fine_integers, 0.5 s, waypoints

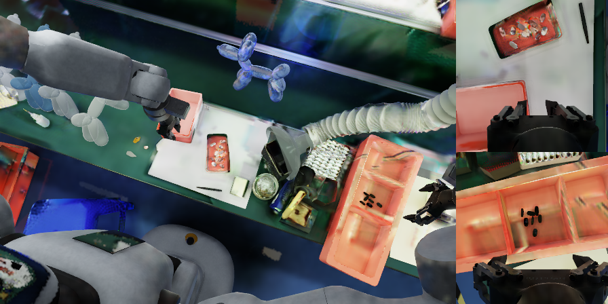R 437 -671 150, 4 10 -99, 94 -35 0, 100. L 427 83 114, 1 -6 -100, -100 4 -2, 30. Camera 144 -198 966, 31 11 -94, 33 -95 0
43726,-67132,14962,-25301,-17610,-1332,10023,42718,8311,11443,21597,-22386,790,3024

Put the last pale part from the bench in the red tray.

43751,-67131,14955,-25302,-17618,-1338,10169,38437,20850,11671,24373,-19770,25,3110
